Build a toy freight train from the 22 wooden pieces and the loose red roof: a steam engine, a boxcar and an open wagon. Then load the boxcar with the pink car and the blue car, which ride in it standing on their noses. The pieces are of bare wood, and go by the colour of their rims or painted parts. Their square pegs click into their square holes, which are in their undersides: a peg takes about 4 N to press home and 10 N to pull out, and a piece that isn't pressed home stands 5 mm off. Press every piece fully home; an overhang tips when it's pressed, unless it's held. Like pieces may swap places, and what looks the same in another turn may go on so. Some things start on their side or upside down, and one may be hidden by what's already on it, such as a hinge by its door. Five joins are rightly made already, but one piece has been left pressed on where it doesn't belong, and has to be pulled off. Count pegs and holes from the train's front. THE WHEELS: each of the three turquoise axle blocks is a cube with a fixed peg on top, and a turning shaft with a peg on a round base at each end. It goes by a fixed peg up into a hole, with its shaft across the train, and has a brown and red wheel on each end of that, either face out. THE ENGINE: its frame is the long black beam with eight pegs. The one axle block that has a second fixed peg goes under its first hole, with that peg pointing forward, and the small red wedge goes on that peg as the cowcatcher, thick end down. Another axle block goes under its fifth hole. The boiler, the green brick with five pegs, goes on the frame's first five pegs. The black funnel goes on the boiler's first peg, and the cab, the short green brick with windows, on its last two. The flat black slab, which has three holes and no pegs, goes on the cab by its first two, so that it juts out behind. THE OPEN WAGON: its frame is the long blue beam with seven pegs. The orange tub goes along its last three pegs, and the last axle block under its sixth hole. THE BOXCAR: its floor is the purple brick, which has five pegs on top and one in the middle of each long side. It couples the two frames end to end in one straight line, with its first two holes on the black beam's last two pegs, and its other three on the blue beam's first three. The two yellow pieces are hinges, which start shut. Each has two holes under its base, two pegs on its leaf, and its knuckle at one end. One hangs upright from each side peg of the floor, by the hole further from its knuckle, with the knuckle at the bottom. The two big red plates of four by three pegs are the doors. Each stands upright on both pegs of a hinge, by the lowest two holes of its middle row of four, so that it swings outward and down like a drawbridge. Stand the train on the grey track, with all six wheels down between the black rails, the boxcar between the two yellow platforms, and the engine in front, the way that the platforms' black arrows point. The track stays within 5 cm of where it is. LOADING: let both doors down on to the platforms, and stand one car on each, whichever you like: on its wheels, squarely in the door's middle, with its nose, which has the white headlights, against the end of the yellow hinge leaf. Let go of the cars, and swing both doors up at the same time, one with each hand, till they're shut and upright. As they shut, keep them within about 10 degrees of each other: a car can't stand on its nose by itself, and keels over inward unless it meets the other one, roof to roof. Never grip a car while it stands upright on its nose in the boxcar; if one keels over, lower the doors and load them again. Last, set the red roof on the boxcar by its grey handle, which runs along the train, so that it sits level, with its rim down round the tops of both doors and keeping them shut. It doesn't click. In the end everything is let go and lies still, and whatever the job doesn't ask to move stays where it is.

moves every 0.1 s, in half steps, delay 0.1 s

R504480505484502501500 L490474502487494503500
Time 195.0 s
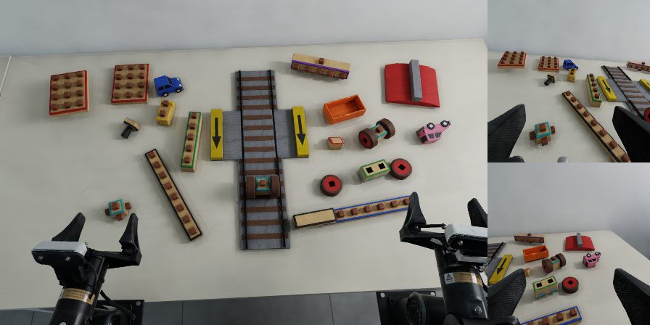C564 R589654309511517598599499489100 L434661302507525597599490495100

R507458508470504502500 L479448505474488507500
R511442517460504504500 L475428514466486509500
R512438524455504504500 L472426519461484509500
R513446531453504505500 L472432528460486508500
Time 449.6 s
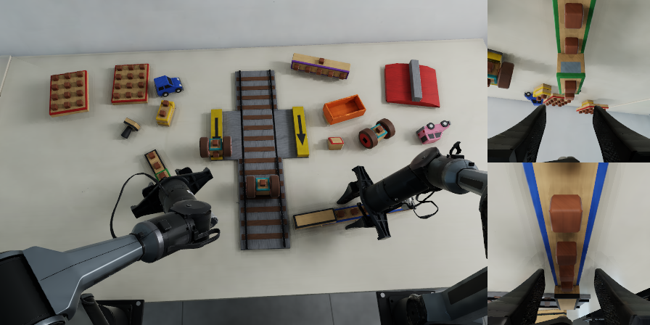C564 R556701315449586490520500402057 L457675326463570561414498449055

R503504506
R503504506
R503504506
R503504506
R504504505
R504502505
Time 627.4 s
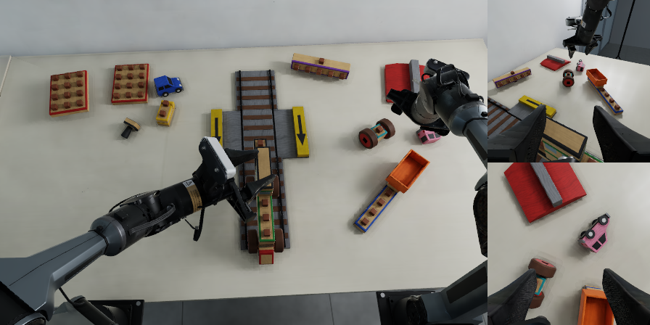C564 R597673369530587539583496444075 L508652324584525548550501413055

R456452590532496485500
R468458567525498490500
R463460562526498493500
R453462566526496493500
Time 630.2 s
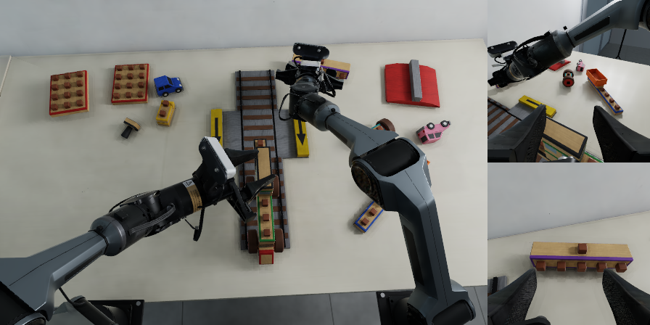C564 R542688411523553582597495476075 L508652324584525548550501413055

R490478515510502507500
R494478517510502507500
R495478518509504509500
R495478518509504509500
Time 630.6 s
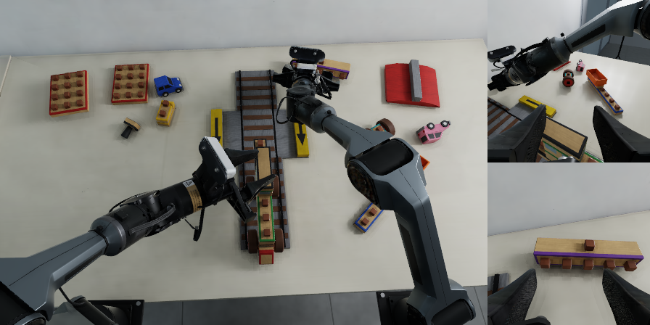C564 R541690412522553582597495478075 L508652324584525548550501413055

R500476518509504509500
R501472516509504509500
R502468514510504507500
R504462513510506507500
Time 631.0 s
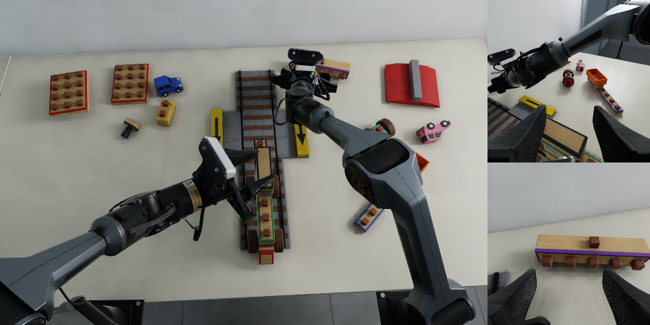C564 R540692412521553582597495478075 L508652324584525548550501413055

R504462513510506507500
R504462513508506506500
R503462511508506506500
R503462511508506506500
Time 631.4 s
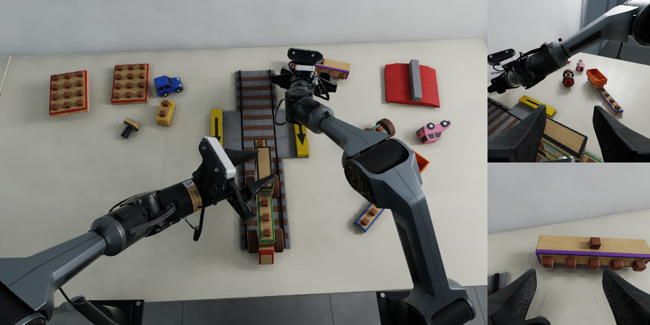C564 R540692413521552583598496478075 L508652324584525548550501413055

R504464509507506508500
R504464509507506508500
R504464509508506506500
R504464509508506506500
R506464510507506508500
R504464509508506506500
R504464509508506506500
R510480516507506508460
R514494521506506505460
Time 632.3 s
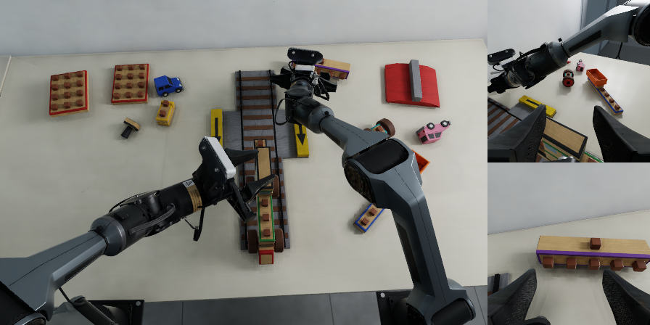C564 R540692413521552583598496478061 L508652324584525548550501413055

R517502524506506505465
R513492523508506506484
R509484522509506509495
R504478522510506507500
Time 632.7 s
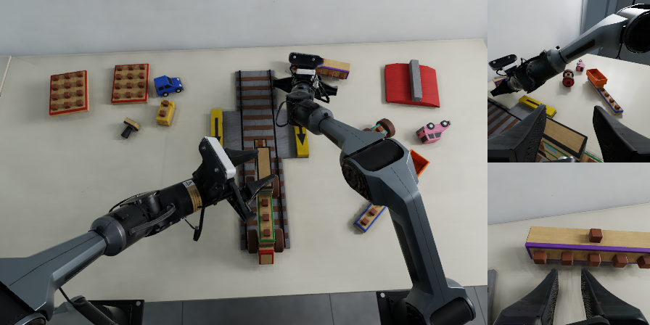C564 R542698414522554582597494478027 L508652324584525548550501413055

R504478522510506507500
R504478522510506507500
R507478522510506507500
R507478522510506507500
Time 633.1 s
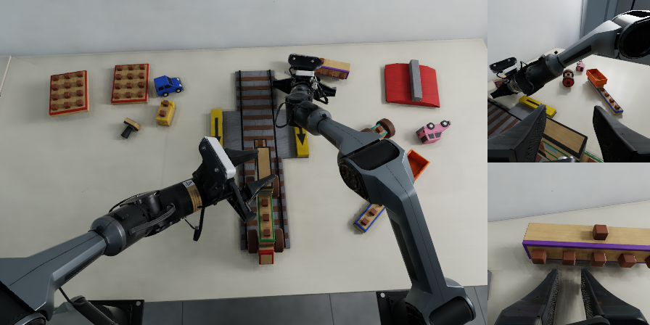C564 R542701415522553582597494478027 L508652324584525548550501413055

R507476522509504509500
R506472519509504509500
R505466516510506507500
R504466513508506506500
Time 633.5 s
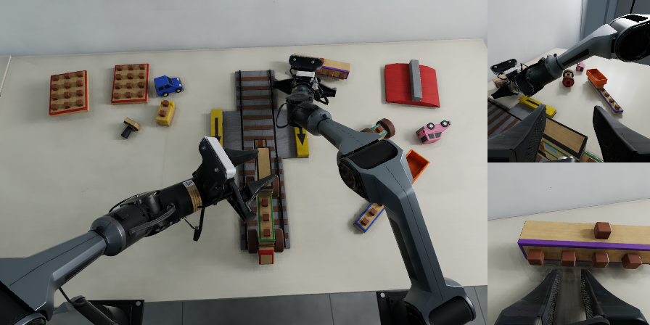C564 R542702417521553582597495478027 L508652324584525548550501413055

R504466513508506506500
R504466513508506506500
R505466512508506506500
R505466512508506506500
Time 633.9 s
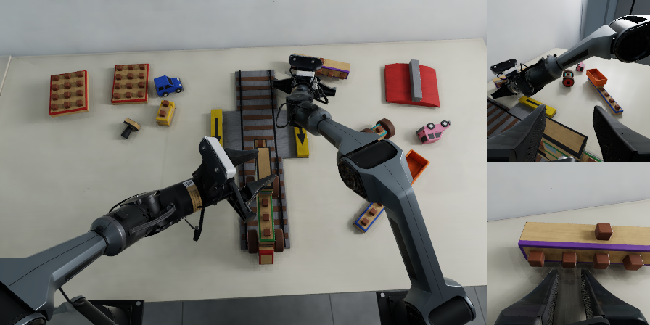C564 R542702417521553582597496478027 L508652324584525548550501413055

R505466512508506506500
R505466512508506506500
R505466512508506506500
R505466512506506505500
R505466512506506505500
R505466512508506506500
R506466510508506506500
R506466510508506506500
